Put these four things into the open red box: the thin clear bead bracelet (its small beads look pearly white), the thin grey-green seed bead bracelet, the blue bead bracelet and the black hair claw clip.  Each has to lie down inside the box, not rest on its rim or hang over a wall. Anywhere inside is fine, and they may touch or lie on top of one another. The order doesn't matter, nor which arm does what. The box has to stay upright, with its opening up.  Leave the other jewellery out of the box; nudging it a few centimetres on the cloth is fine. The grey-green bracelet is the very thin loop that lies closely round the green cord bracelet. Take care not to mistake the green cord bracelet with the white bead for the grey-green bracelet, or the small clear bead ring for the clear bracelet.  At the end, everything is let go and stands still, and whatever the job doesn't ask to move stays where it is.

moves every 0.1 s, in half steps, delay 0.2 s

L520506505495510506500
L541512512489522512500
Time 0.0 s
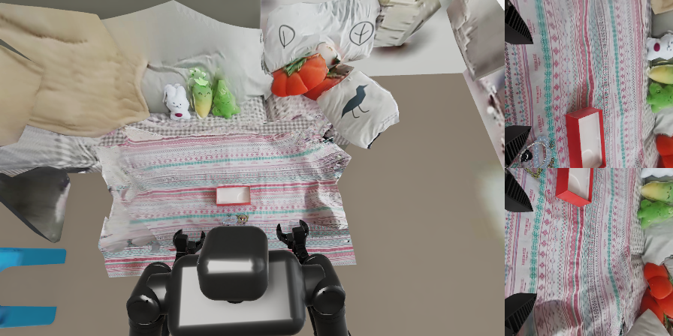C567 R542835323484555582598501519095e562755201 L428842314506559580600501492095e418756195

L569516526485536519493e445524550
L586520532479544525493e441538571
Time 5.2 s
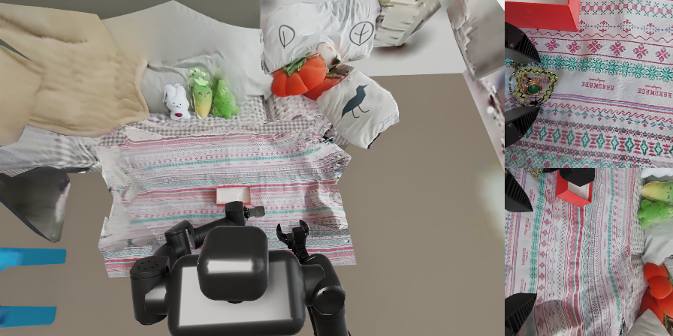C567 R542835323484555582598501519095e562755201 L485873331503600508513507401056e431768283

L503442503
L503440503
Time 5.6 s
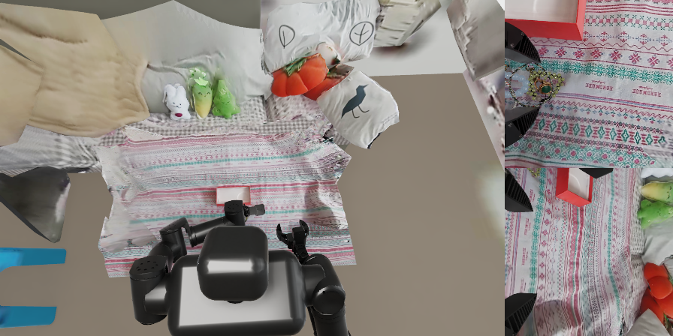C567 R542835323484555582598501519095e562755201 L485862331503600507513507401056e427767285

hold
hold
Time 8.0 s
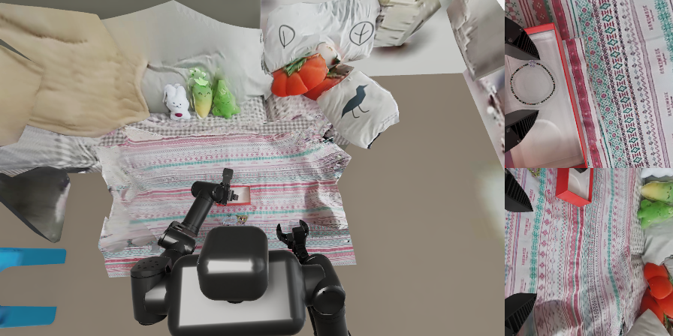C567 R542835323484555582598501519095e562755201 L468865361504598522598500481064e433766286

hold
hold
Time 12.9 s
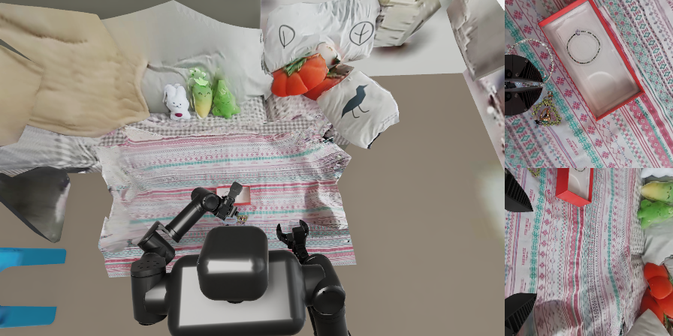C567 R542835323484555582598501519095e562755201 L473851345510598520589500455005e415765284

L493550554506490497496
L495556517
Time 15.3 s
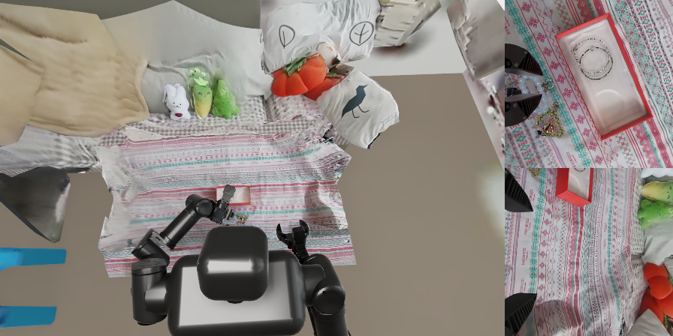C567 R542835323484555582598501519095e562755201 L467855330507598519593501462028e408769271

L496550455497502500505
L497542477
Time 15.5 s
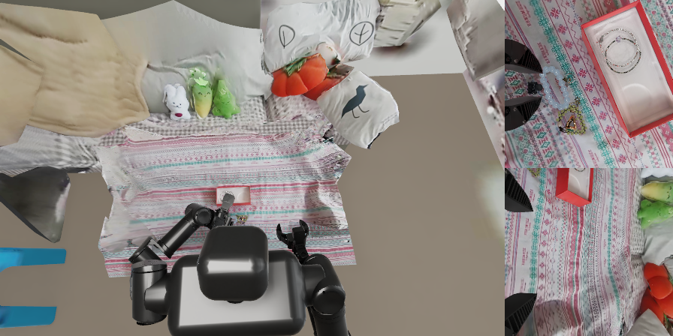C567 R542835323484555582598501519095e562755201 L467860323507598517593500463033e406770266

L498520496
L499506499
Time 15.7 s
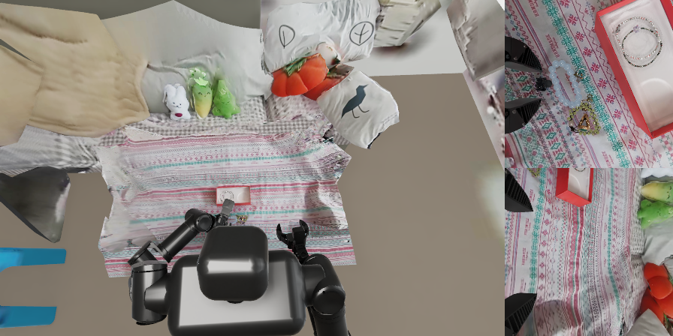C567 R542835323484555582598501519095e562755201 L466865320507598516592500462035e406771265

hold
hold
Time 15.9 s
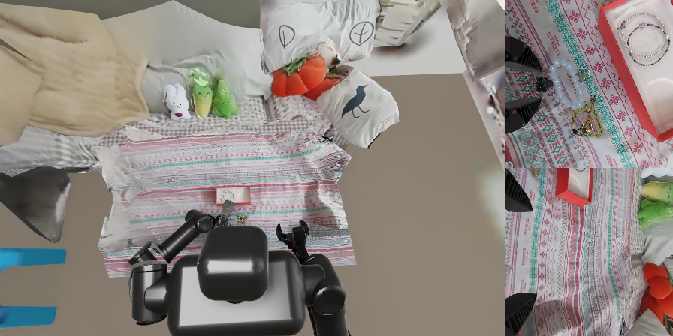C567 R542835323484555582598501519095e562755201 L466865319507599516592500462035e406771265

hold
L499510501
L500520500
L499524499
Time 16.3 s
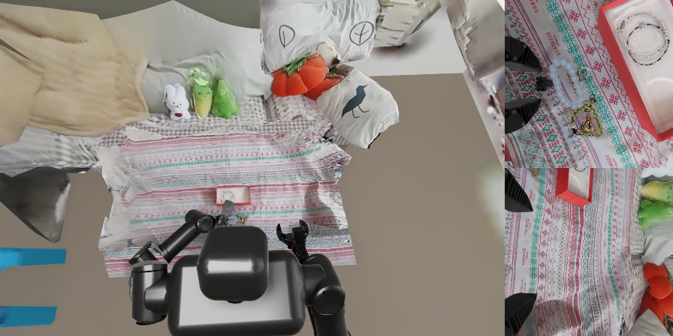C567 R542835323484555582598501519095e562755201 L466866320507598516592500462035e407771265

L501524499
L500518500
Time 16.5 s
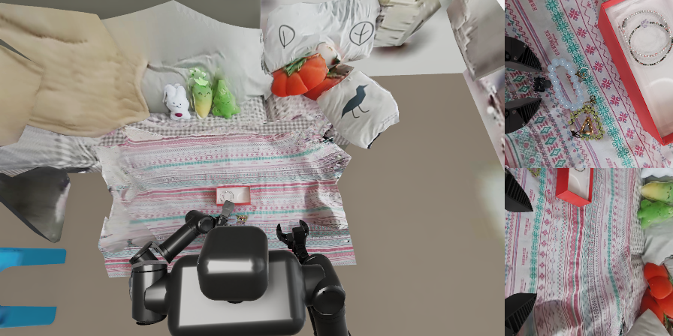C567 R542835323484555582598501519095e562755201 L466869319507598516592500462035e407771265

L500510500
L499504501500500500474
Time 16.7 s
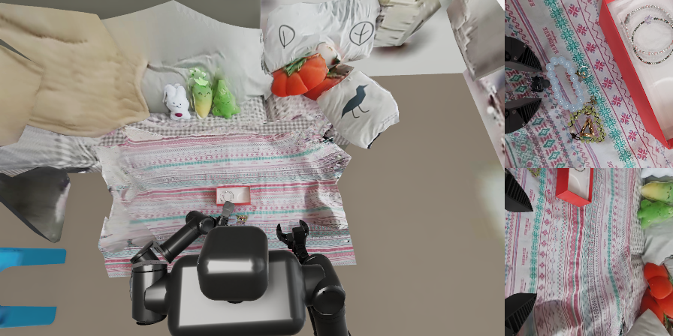C567 R542835323484555582598501519095e562755201 L466871319507598516592500462035e408771265

L500500500500500500474
L500500500501500501480
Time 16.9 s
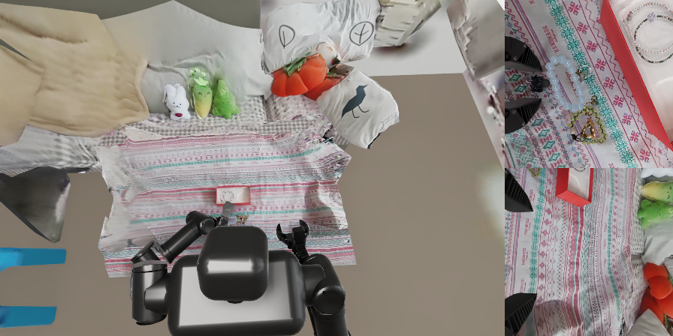C567 R542835323484555582598501519095e562755201 L466871319507598516592500462030e408771266

L499502499501500501489
L499500499500500500489
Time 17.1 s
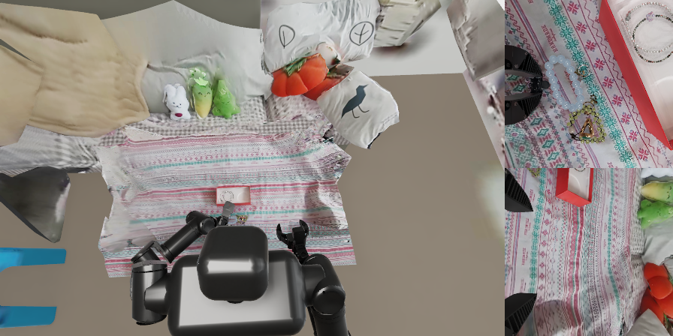C567 R542835323484555582598501519095e562755201 L466871320507598516592500462021e408771266

L500500497499500501489
L500490497
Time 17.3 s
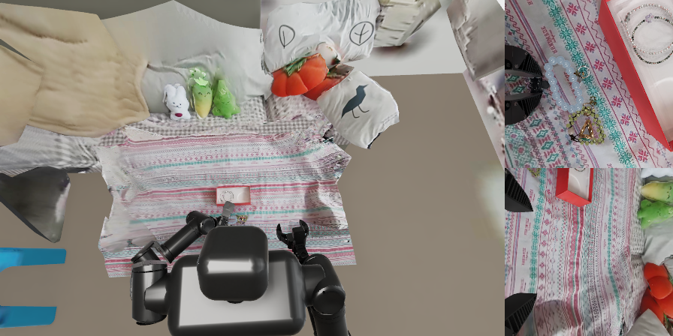C567 R542835323484555582598501519095e562755201 L466871320507598517592500462021e408771266

L500480497
L500462506
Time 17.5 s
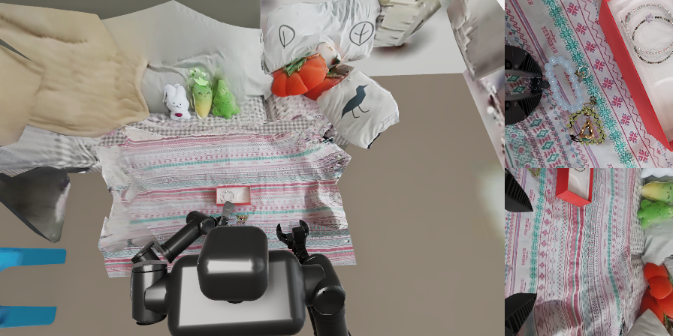C567 R542835323484555582598501519095e562755201 L466870319506599516592501461021e408771266

L499450507
L499438513
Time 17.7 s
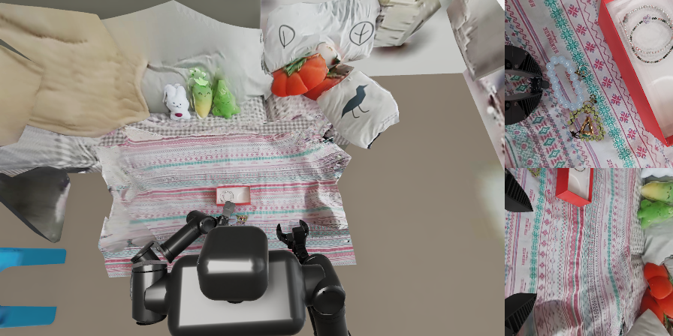C567 R542835323484555582598501519095e562755201 L466867319506599516592501461021e407771265

L497434511
L497460509
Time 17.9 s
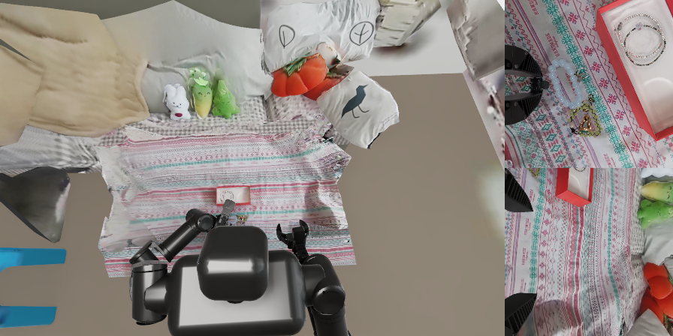C567 R542835323484555582598501519095e562755201 L466861320506599516592501461021e406770265

L499488504
hold
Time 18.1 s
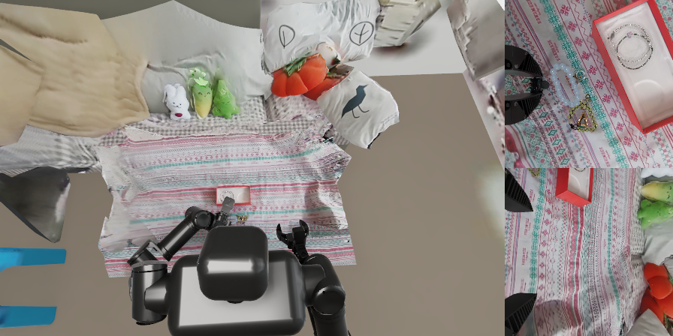C567 R542835323484555582598501519095e562755201 L467856322506598516592500462021e406770265

hold
hold
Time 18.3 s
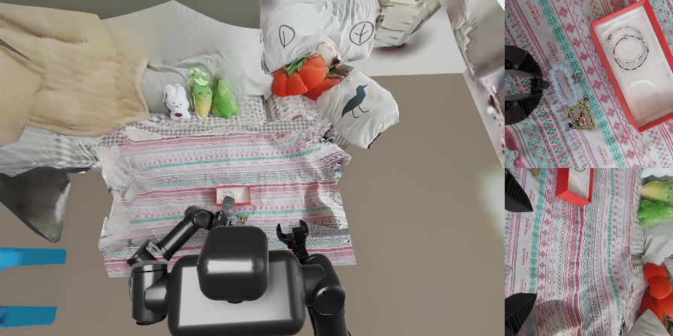C567 R542835323484555582598501519095e562755201 L466856321506599516592500462021e406770266

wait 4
L499490527501500499490
L499480557503500497490
L500474605508498497490
L501474630508498497490
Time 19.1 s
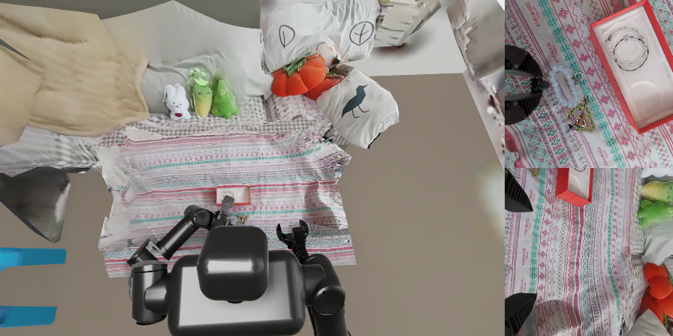C567 R542835323484555582598501519095e562755201 L466855326507598516592500461021e406769269

L498484642508500497490
L497494640510500498490
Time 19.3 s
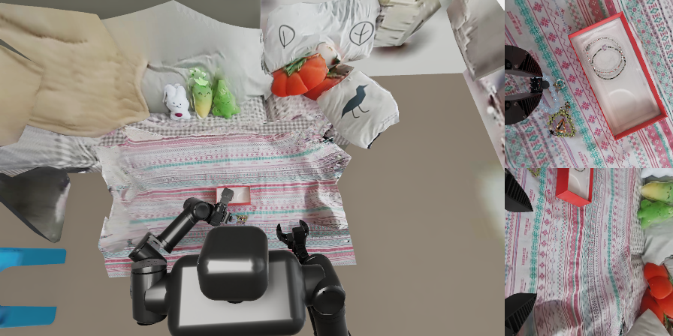C567 R542835323484555582598501519095e562755201 L466853338508598519593500462021e408767276

L497522602508500500490
L499544565
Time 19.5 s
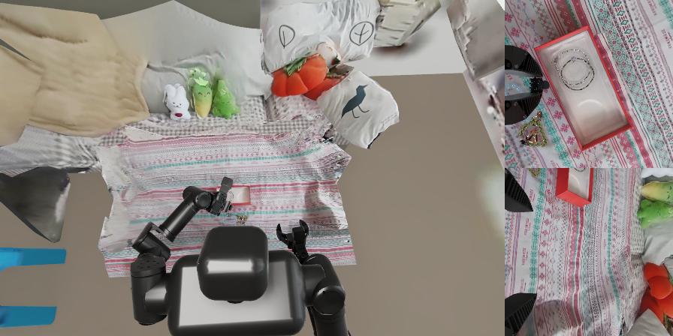C567 R542835323484555582598501519095e562755201 L466852352509597522592500462021e412764284

L496552524
L499544510
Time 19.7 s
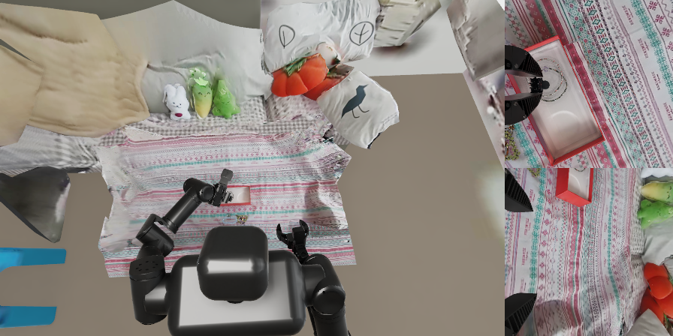C567 R542835323484555582598501519095e562755201 L466857359510597524592500462021e415762289

L501524501500500500514
L501506501500500500510
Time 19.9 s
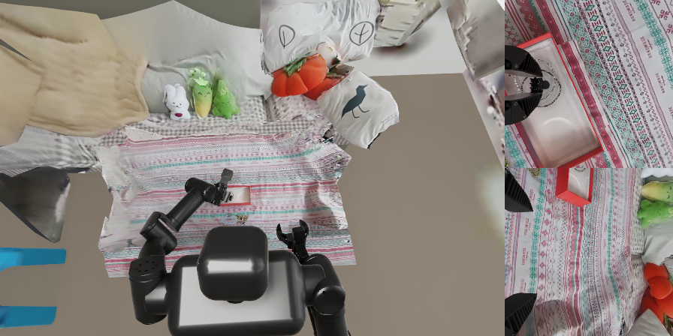C567 R542835323484555582598501519095e562755201 L466861360510597524592500462021e417761291

L502498504501500499508
L502498504
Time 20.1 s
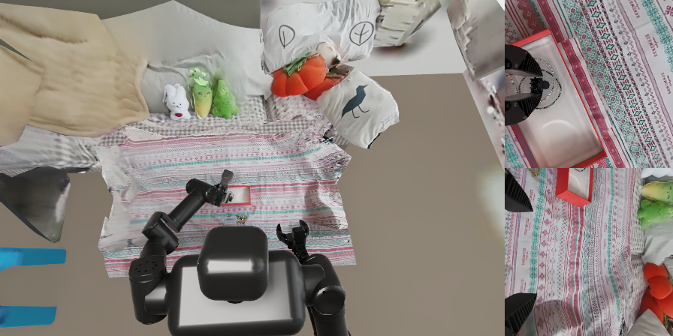C567 R542835323484555582598501519095e562755201 L465862360509597523592500462028e418761291

hold
L504498501
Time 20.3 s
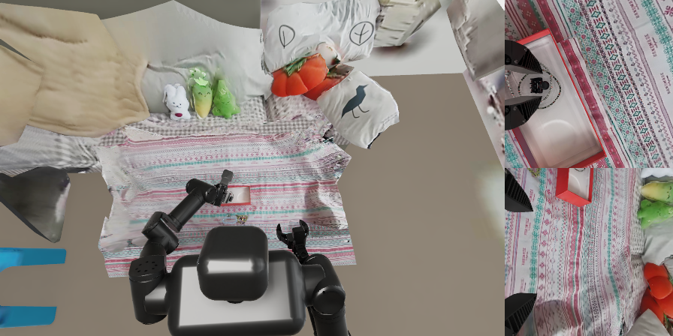C567 R542835323484555582598501519095e562755201 L465862360510597524592500462029e418761291

L504498501
hold
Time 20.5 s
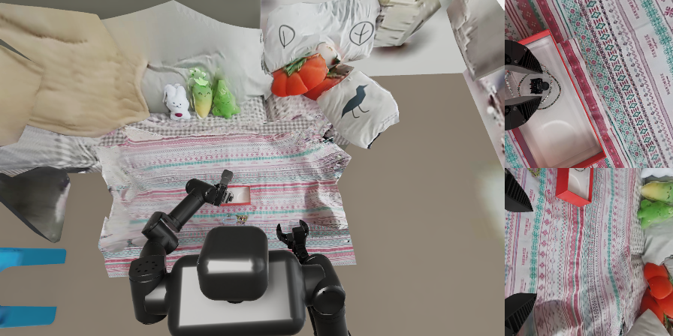C567 R542835323484555582598501519095e562755201 L466862360510597524592500462029e418761291

hold
hold
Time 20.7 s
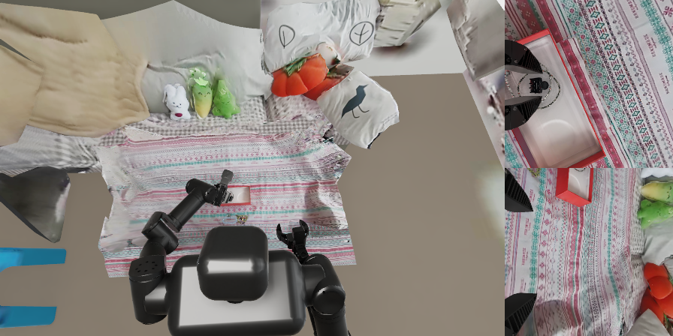C567 R542835323484555582598501519095e562755201 L466862360510597524592500462029e417761291

hold
L500476500500504500500
L500452500499510501500
L501446490499534504500
L505452477499556504500
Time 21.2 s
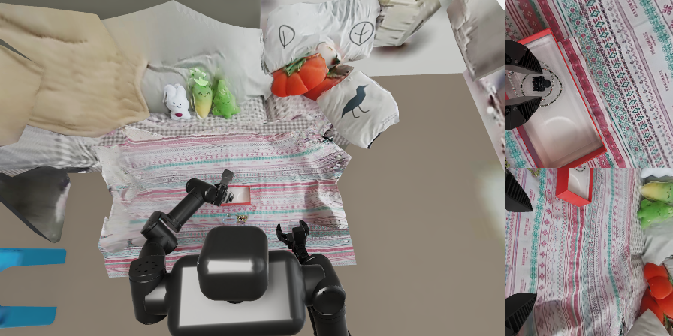C567 R542835323484555582598501519095e562755201 L466858359510597522591500459029e415760291

L504474446499564507500
L504490426499564507500
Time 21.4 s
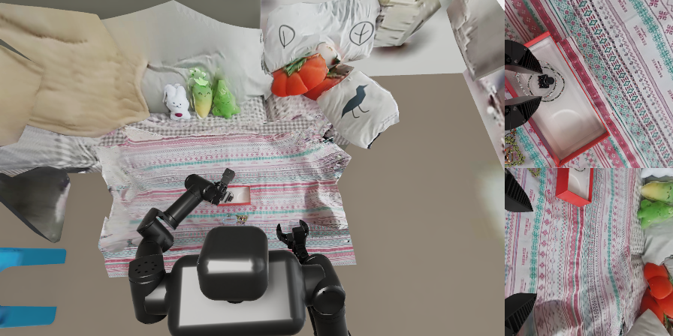C567 R542835323484555582598501519095e562755201 L467853356514597519582500442029e411757293

L506504409496568507495
L506506409497568509495
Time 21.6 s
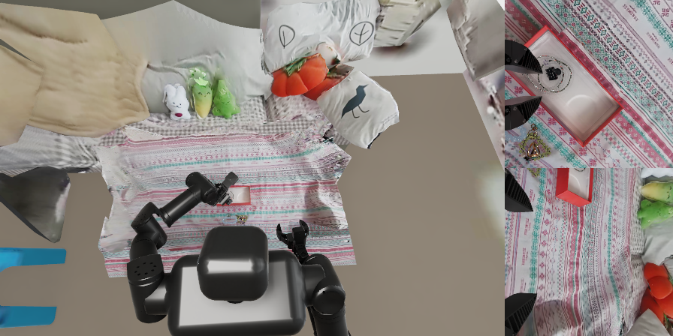C567 R542835323484555582598501519095e562755201 L468852349516598515566501425029e407754295

L508516422497568509494
L505524431496568507500
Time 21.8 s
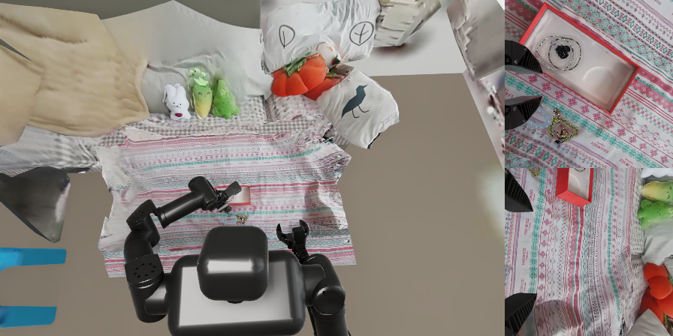C567 R542835323484555582598501519095e562755201 L468853340516598510546502411027e403751296

L501538443497568509495
L500550448499568507500
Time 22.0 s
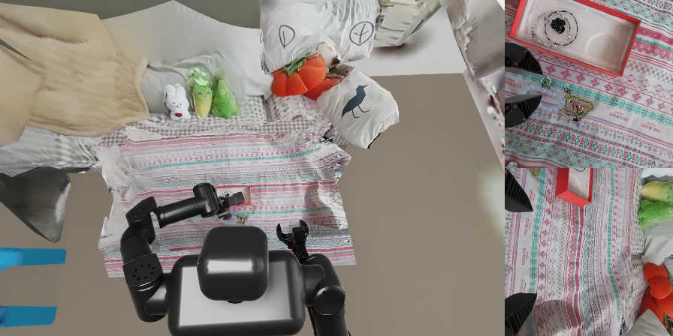C567 R542835323484555582598501519095e562755201 L469855332516599505523501403024e402748298

L498552468499538504500
L488550486499510504500
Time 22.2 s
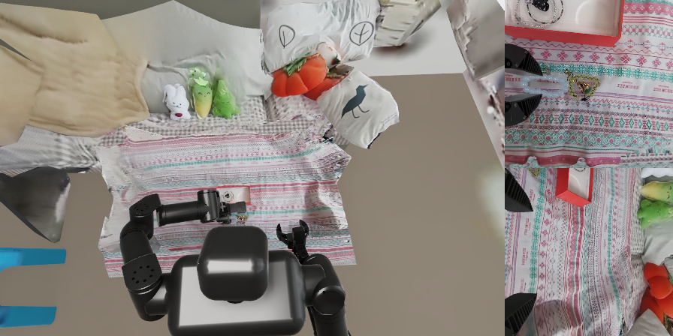C567 R542835323484555582598501519095e562755201 L471860327516599500498501400022e404746301

L494528500
L498512496e501514490
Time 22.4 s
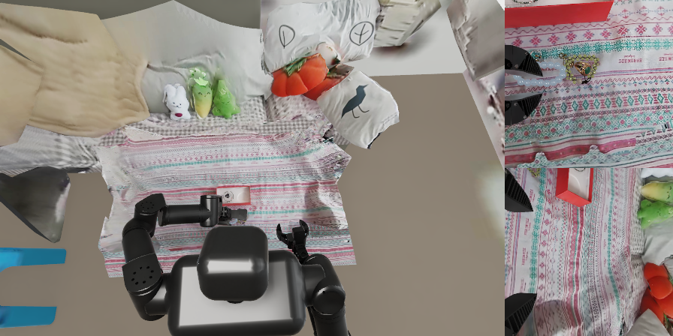C567 R542835323484555582598501519095e562755201 L469865326514599500494501400021e406747301

Le497508492
hold
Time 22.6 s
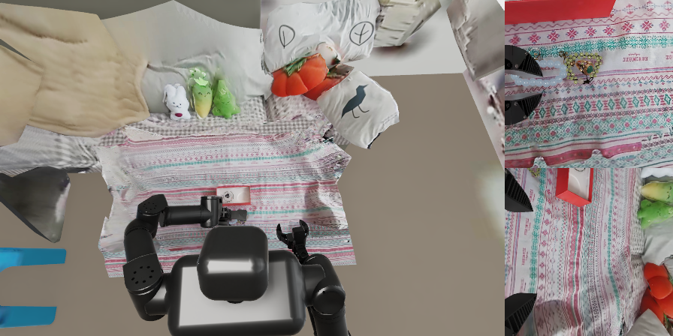C567 R542835323484555582598501519095e562755201 L470866325514599499493500400021e406748301

hold
hold
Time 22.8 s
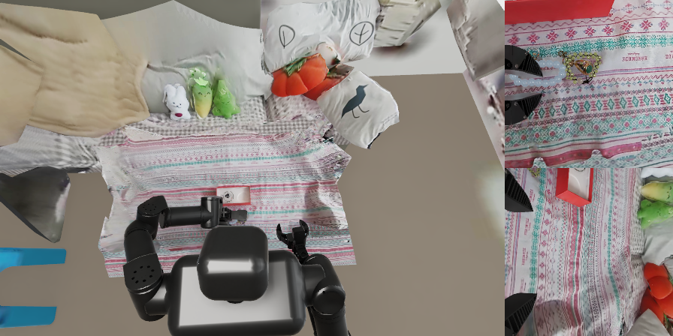C567 R542835323484555582598501519095e562755201 L470866325514599499493500400021e406748300

L499510501
L499518501500504500500
L499522501
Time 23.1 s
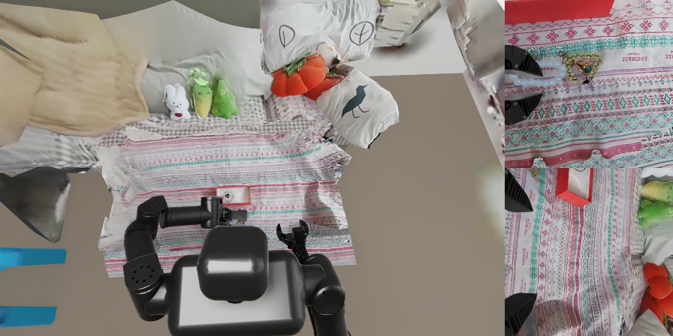C567 R542835323484555582598501519095e562755201 L469867325514599499494500400021e407749300

L499524501500506500500
L497518500
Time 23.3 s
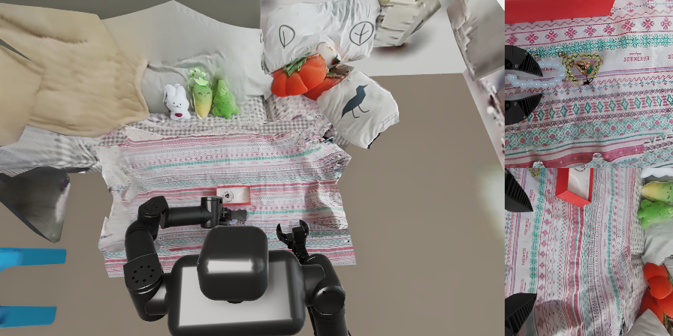C567 R542835323484555582598501519095e562755201 L469869326514599499492500400021e407749300

L499512499
L499506499500500500479
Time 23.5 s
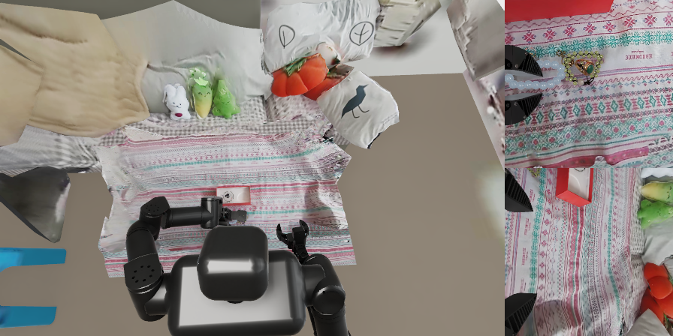C567 R542835323484555582598501519095e562755201 L469871326514599499491500400021e408750300

L501502499500500500479
L501500499500500500486
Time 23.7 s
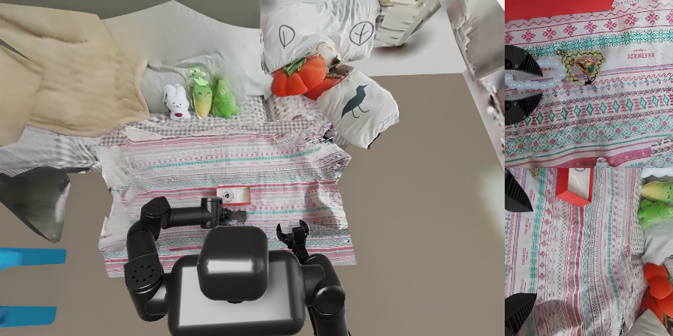C567 R542835323484555582598501519095e562755201 L469871326514599499491500400012e409750300

L501500499500500500492
L501502499500500500492
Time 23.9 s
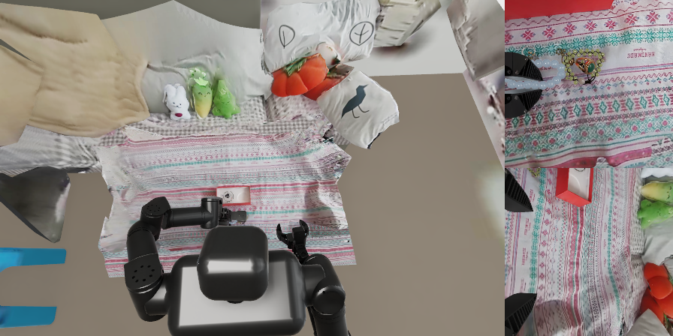C567 R542835323484555582598501519095e562755201 L469871326514599499491500400009e409750300

L501502499500500500492
L501490496
L501480496
L503462503
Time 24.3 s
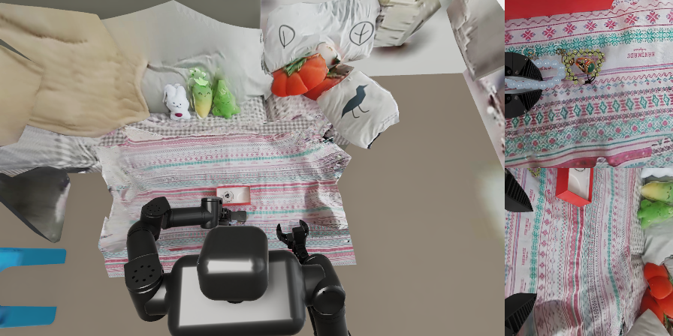C567 R542835323484555582598501519095e562755201 L469871325514599498491500400009e408750300

L502448516
L503436520
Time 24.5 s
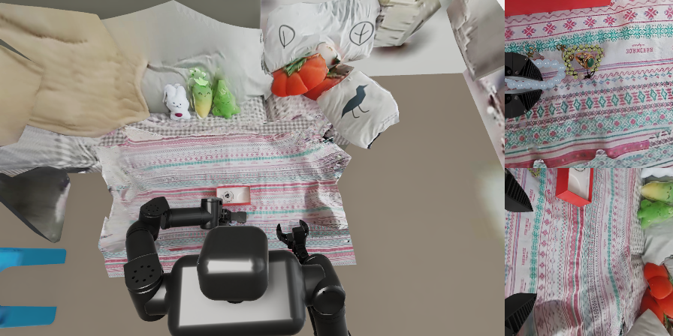C567 R542835323484555582598501519095e562755201 L469868324514599498491499400009e407748300

L502430521
L503454517
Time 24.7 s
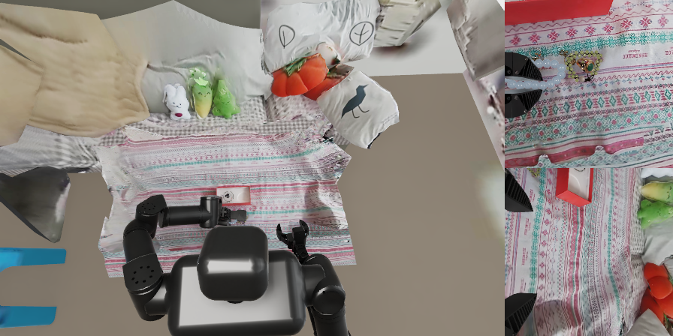C567 R542835323484555582598501519095e562755201 L469862326514599498491499400009e404746301

L503482511
hold
